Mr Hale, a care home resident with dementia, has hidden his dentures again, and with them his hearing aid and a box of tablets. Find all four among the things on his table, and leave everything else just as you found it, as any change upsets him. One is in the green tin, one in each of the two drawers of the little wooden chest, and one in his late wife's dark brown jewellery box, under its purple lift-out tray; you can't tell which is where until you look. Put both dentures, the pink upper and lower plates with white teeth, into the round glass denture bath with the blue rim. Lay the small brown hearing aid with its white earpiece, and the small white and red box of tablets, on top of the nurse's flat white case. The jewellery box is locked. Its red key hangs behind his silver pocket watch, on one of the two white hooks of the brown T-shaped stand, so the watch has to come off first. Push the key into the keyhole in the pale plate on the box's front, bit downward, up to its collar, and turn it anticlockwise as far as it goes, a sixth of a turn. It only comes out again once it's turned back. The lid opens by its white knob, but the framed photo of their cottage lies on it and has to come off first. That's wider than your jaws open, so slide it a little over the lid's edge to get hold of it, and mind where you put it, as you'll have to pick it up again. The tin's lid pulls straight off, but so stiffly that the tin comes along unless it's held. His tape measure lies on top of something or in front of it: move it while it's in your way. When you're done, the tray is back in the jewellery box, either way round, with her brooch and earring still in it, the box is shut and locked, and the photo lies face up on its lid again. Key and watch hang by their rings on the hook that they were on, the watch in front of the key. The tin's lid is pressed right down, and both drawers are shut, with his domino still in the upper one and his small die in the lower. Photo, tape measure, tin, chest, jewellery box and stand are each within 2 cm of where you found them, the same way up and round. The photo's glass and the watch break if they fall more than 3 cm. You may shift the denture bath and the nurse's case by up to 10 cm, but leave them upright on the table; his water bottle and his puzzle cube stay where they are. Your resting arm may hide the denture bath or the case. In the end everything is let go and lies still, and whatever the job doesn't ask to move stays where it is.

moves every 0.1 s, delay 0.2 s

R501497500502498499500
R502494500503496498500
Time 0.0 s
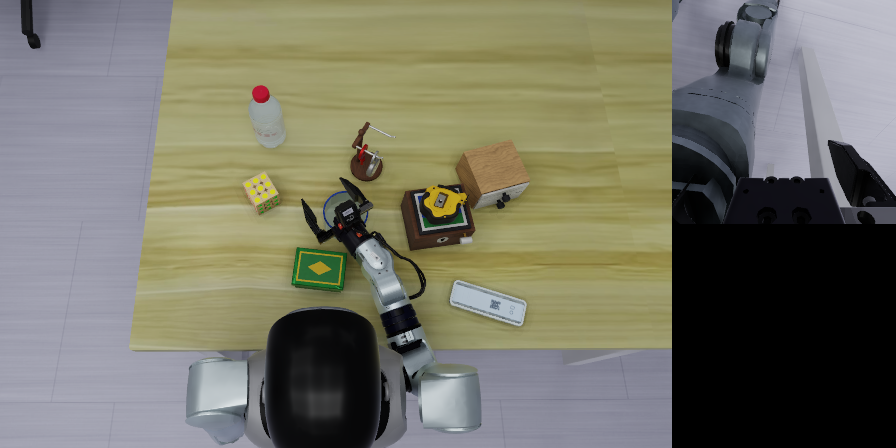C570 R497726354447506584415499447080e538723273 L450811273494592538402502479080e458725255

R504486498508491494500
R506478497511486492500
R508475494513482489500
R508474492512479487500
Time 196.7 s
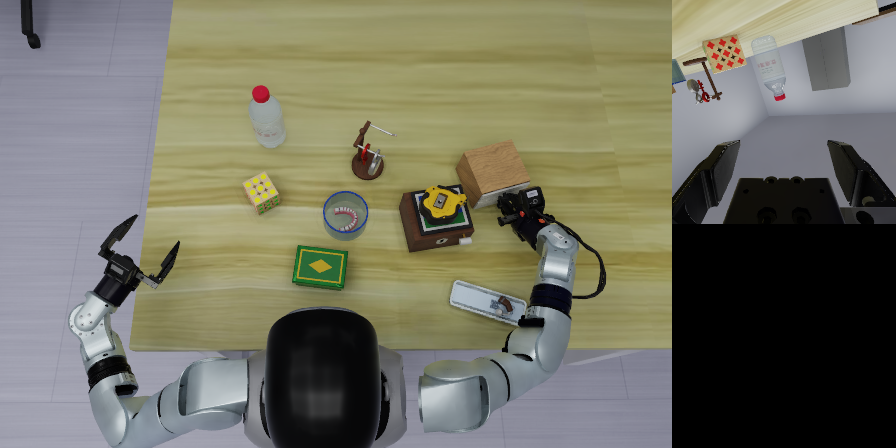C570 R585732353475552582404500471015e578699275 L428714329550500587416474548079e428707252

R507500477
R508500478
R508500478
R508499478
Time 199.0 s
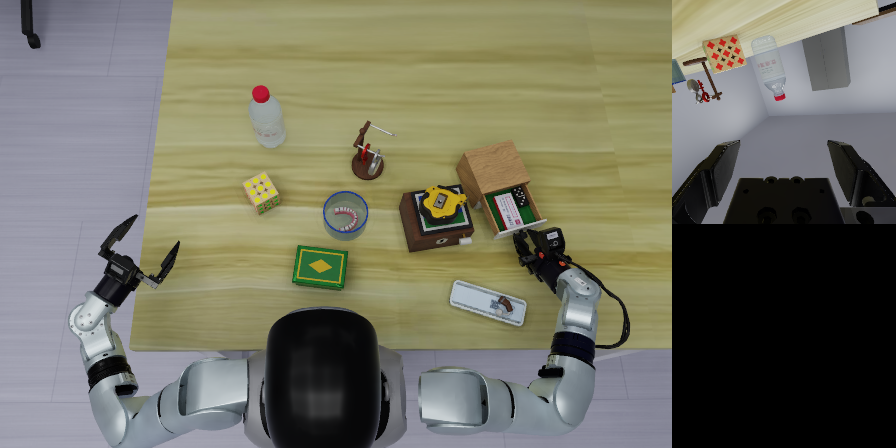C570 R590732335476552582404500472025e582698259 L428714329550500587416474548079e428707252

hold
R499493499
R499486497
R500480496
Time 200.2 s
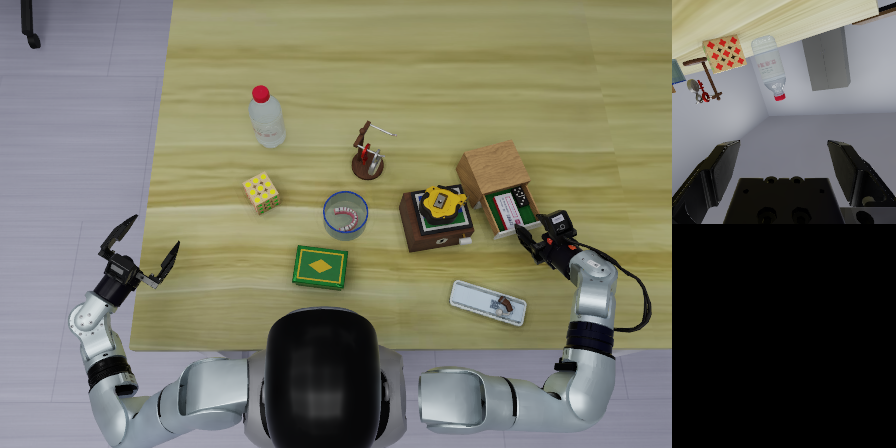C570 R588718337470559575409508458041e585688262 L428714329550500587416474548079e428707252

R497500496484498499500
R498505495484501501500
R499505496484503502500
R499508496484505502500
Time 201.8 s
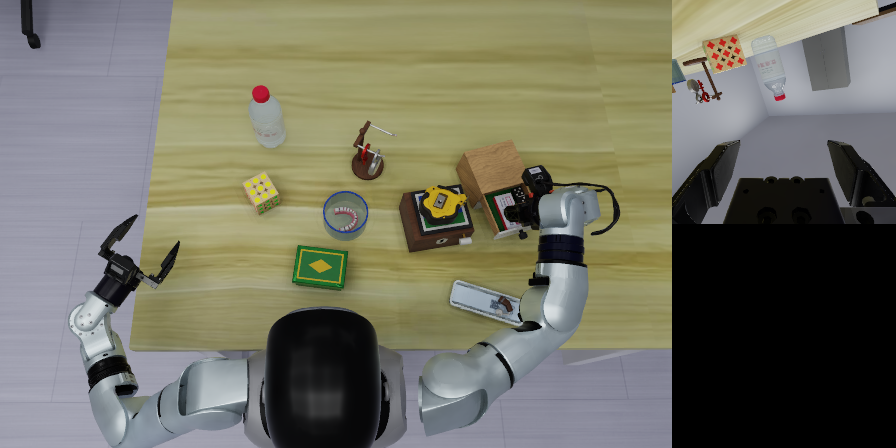C570 R586722342487593535404497474041e577680289 L428714329550500587416474548079e428707252

R501501501
hold
hold
hold
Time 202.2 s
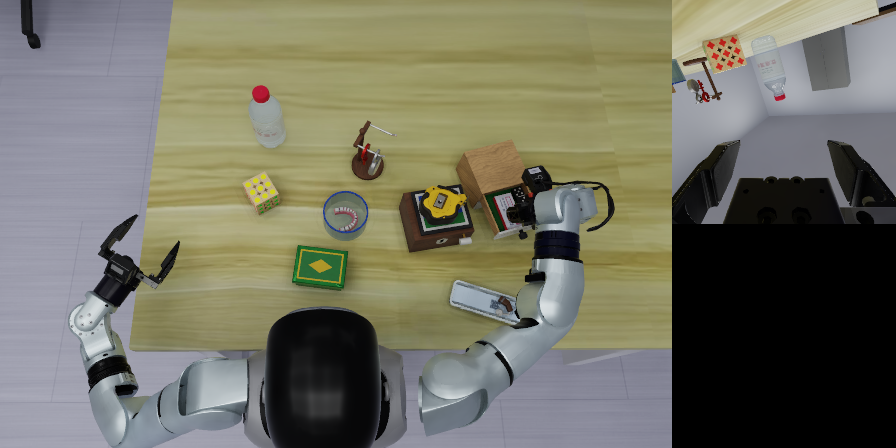C570 R587723342490594534403499475041e576680290 L428714329550500587416474548079e428707252

hold
hold
hold
hold
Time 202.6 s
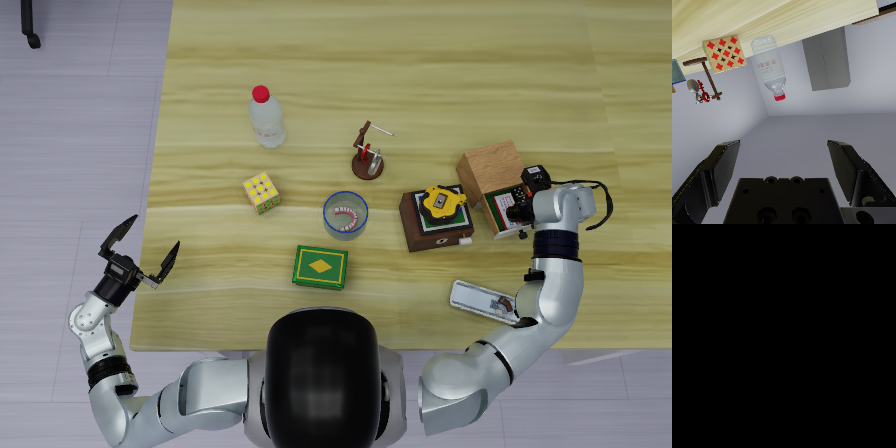C570 R587723342491594534403499475041e576680290 L428714329550500587416474548079e428707252

R500506502
R499513503
R499517503
R500518503
R499518503
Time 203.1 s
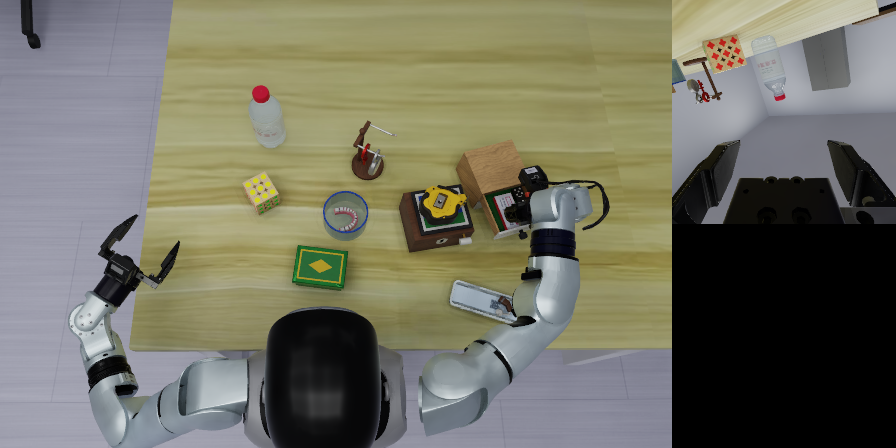C570 R587727342492594533403500475041e575681291 L428714329550500587416474548079e428707252

R499518503
R499512502
R499505502
hold
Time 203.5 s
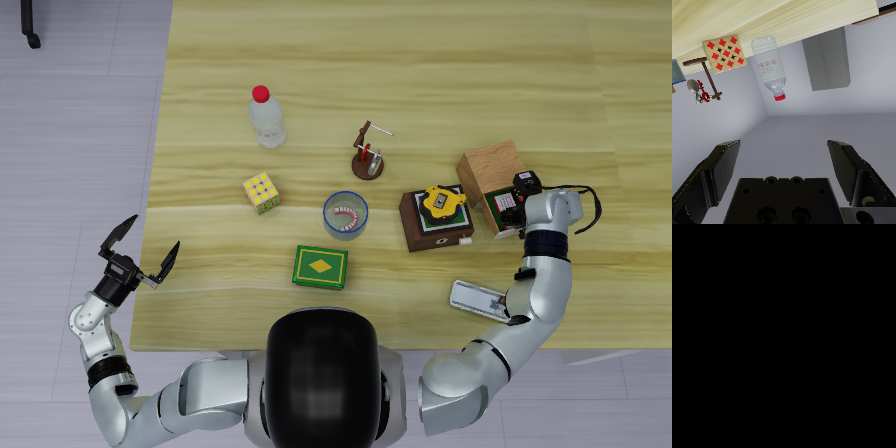C570 R587732343492594533403500475041e574684292 L428714329550500587416474548079e428707252

hold
hold
R499500500500499501483
R499500500500499501483
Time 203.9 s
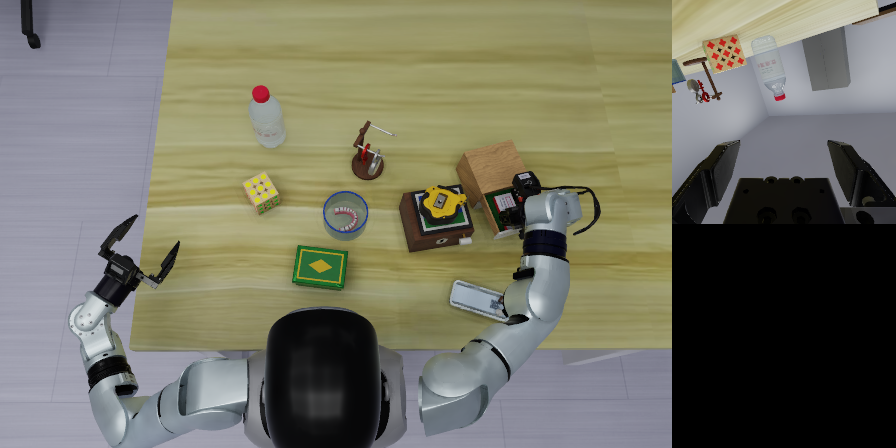C570 R587733344492594533403500476041e574684292 L428714329550500587416474548079e428707252

R499501500500500500490
R499501500500500500491
R499500499500500500491
R499500499500500500491
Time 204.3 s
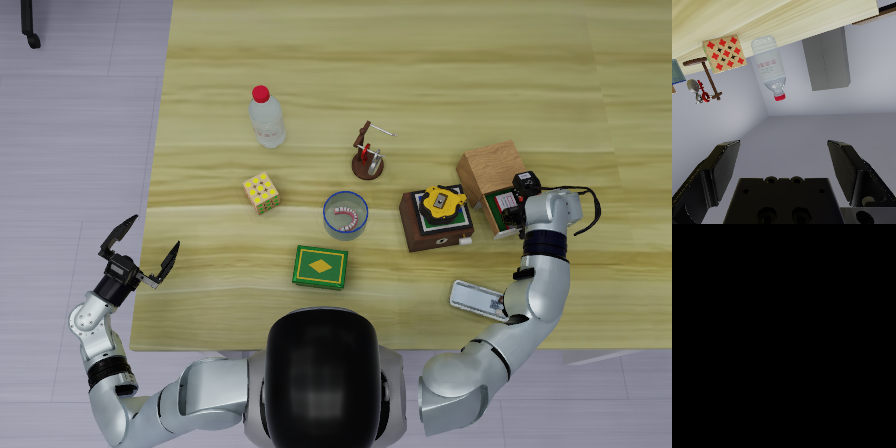C570 R587733344492594534403500475033e574684292 L428714329550500587416474548079e428707252

hold
hold
hold
hold
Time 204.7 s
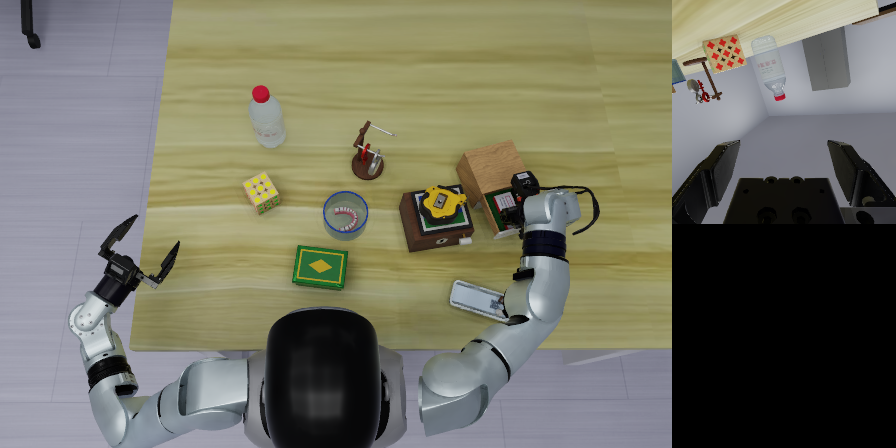C570 R586733344492594534403500475033e574685292 L428714329550500587416474548079e428707252

R501497499
R502494498
R501489499
R500485500
R500483501
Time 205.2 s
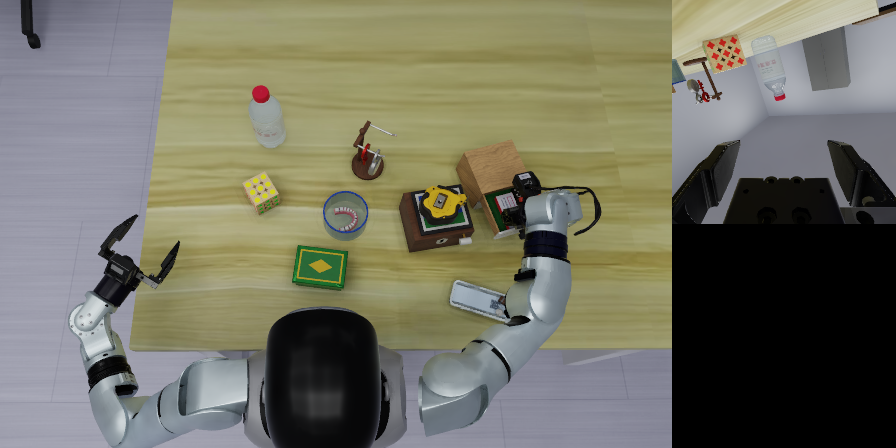C570 R587731343492594533403500476033e574684291 L428714329550500587416474548079e428707252

R500483501
R501483500
R502483500
R497484504502498501490
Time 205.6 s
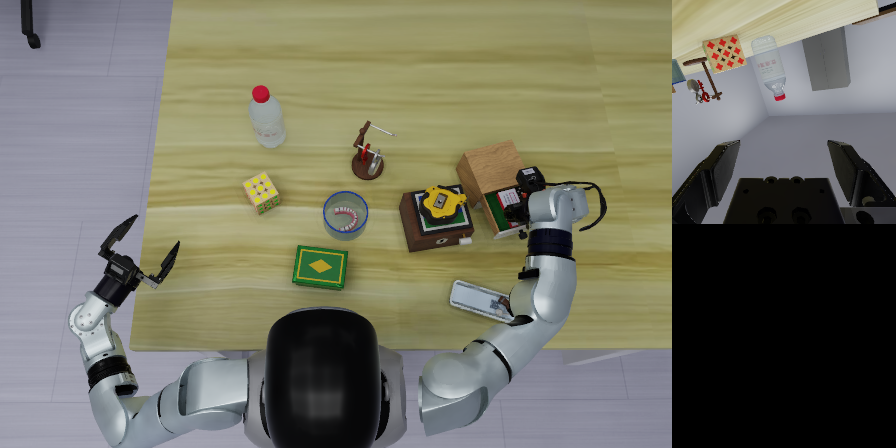C570 R586726343491594534403499476033e575681291 L428714329550500587416474548079e428707252

R492485508504497503490
R480480508508491510490
R470475508512486515490
R464471502514481518490
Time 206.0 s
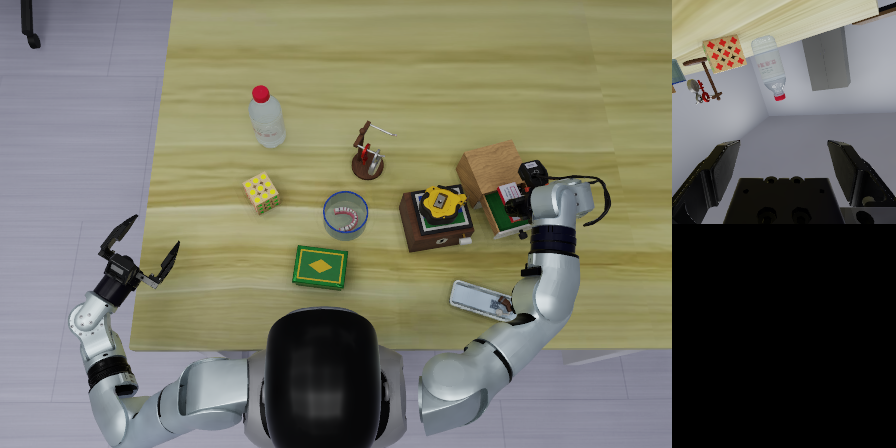C570 R585722344487593536404497473033e575679291 L428714329550500587416474548079e428707252

R464472496515479517490
R469473488514478512490
R472475484513477509490
R477479480512477504490
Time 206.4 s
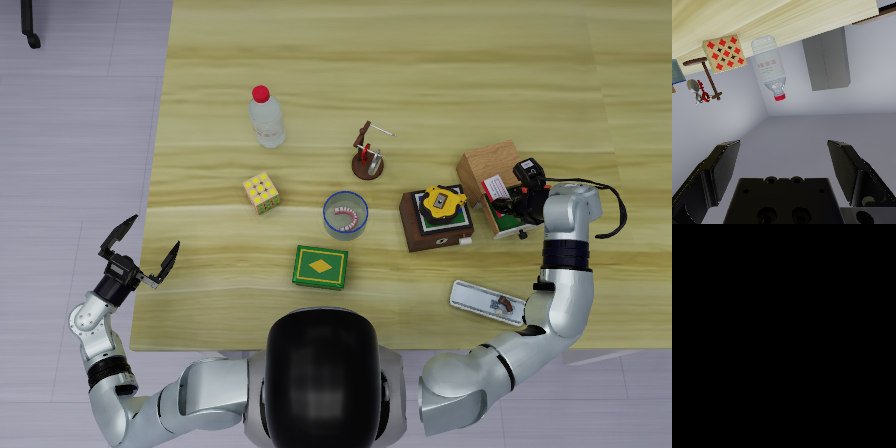C570 R574714343462581543414485451033e580679284 L428714329550500587416474548079e428707252

R480484477511478501490
R484490475509479497490
R487494475507480495490
R491501475505481492490
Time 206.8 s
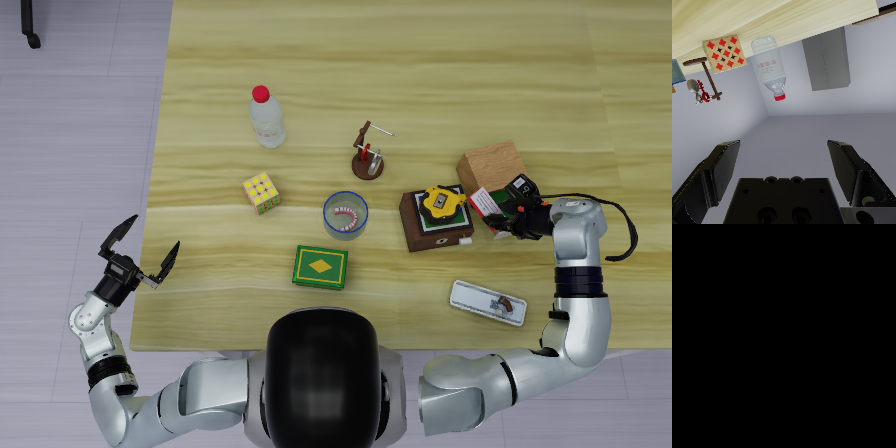C570 R569711335451578540427489433033e583679276 L428714329550500587416474548079e428707252

R494506475504482491490
R496512476503483490490
R498515477502484489490
R501520478501484489490
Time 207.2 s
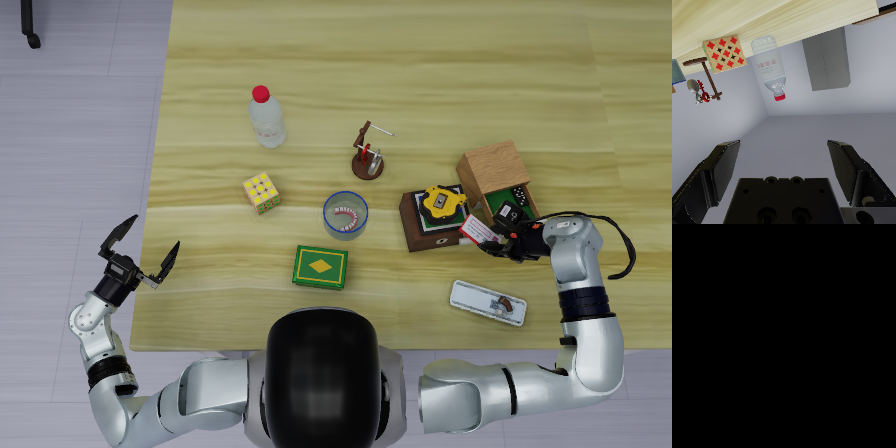C570 R567714324452582530443496418033e585676268 L428714329550500587416474548079e428707252

R504524477500485489490
R507528478499487489490
R509529480499489490490
R509526483499491492490
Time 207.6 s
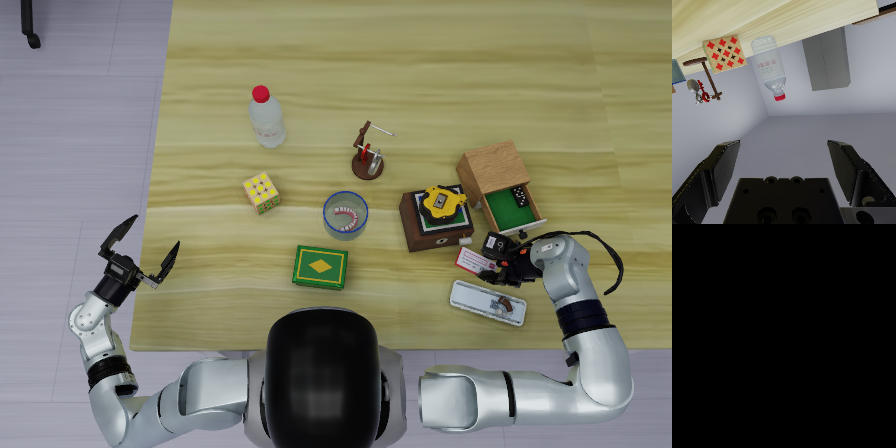C570 R567723314458589518458499409033e586673263 L428714329550500587416474548079e428707252

R510525484498493493490
R508517489499496495490
R506512493500497496490
R503506496
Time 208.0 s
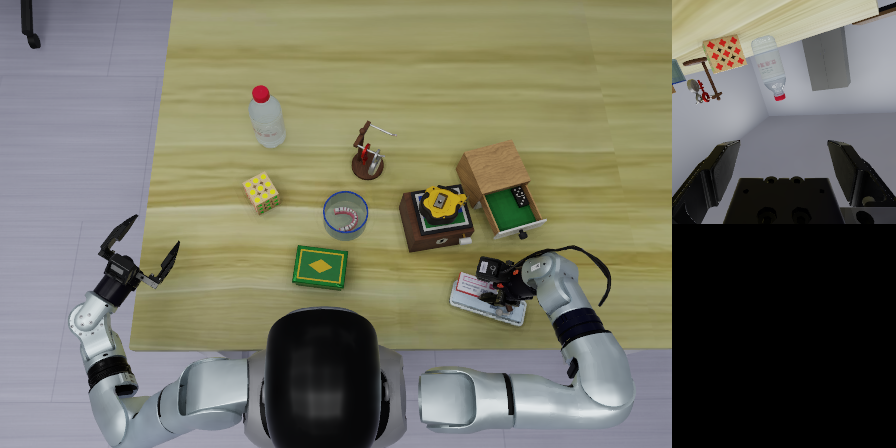C570 R569732307464593511467499406033e586672261 L428714329550500587416474548079e428707252

R503502500
R503500500
R503500500
R502500501
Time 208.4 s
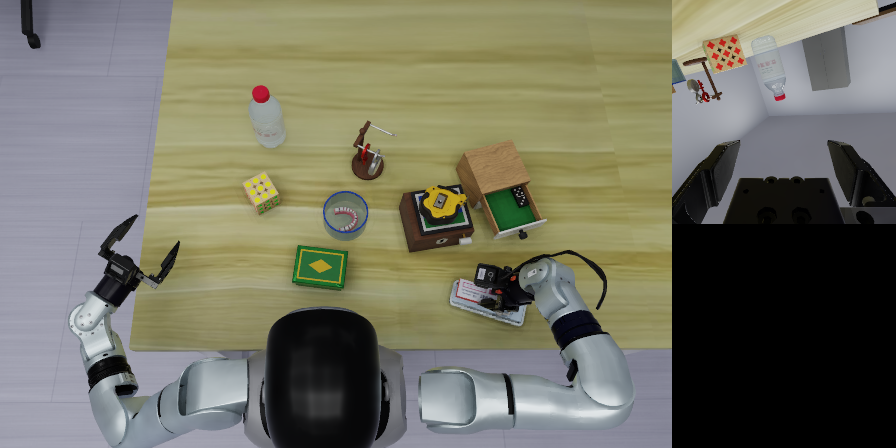C570 R569735306466593510469499405033e586672261 L428714329550500587416474548079e428707252

R502500501
R502500501
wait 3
R500508501
R500517500
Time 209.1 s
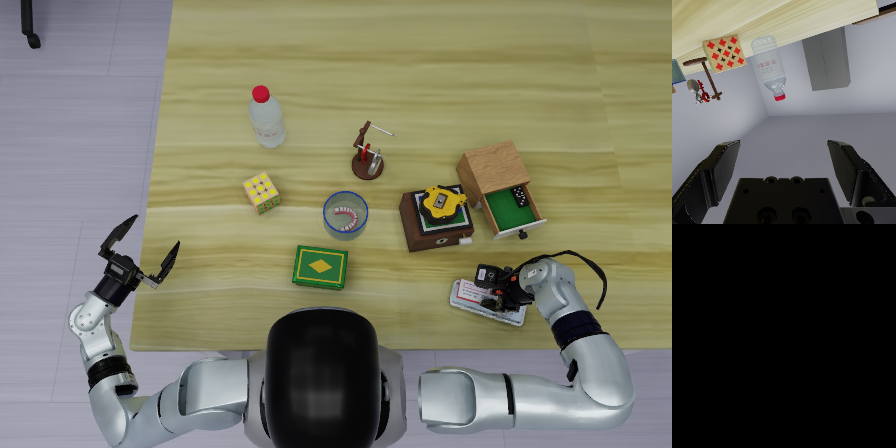C570 R570735306467594510469500405033e586673261 L428714329550500587416474548079e428707252

R501518500
R502516499
R501509499
R501505499
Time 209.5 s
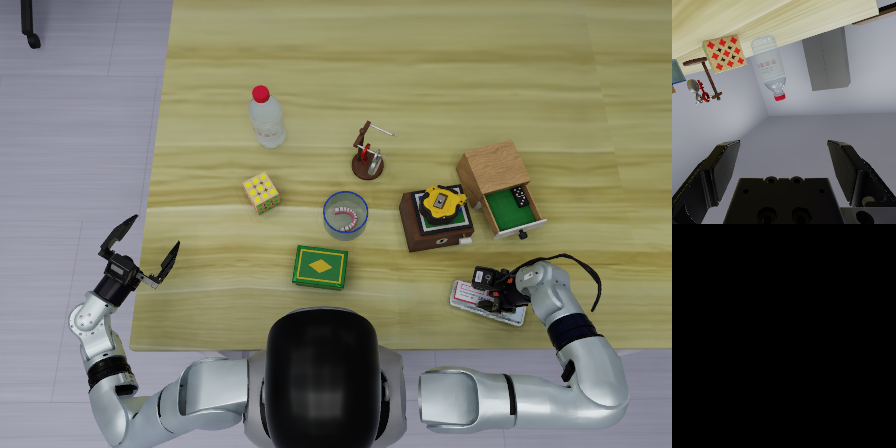C570 R570740306466594511469500405033e586677261 L428714329550500587416474548079e428707252

hold
hold
hold
hold
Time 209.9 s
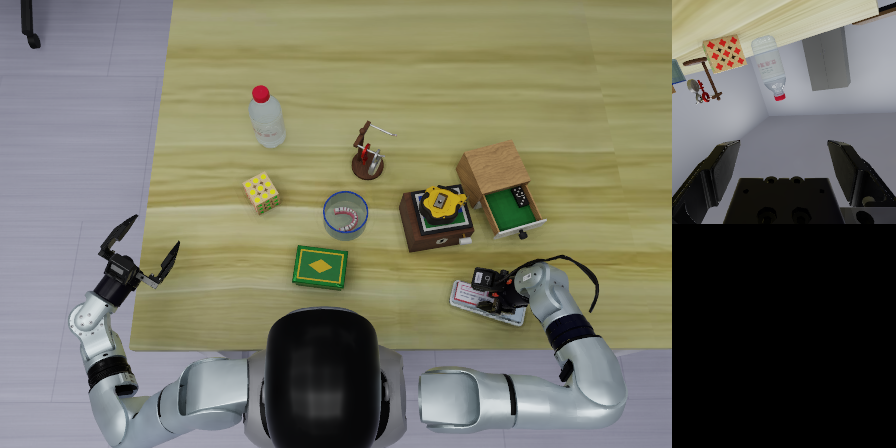C570 R570741306467594511469500405033e586678261 L428714329550500587416474548079e428707252

hold
hold
hold
R499500500500500501514
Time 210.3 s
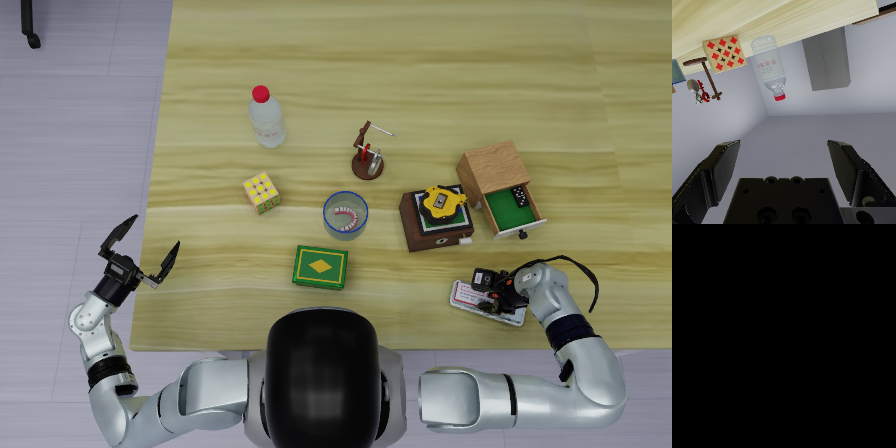C570 R570741306467594511469500405033e586678261 L428714329550500587416474548079e428707252

R499499500500500501512
R499499500500500500508
hold
hold
